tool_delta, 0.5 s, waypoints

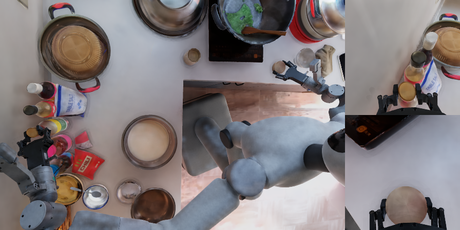R 759 878 185, -58 60 55, 69 0 72, 68. L -296 653 -92, -36 63 68, 88 0 47, 32. Camera 898, 20 98 -6, 98 -20 0

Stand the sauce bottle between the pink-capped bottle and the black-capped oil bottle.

R500500500500500500460 L490496510500499500468
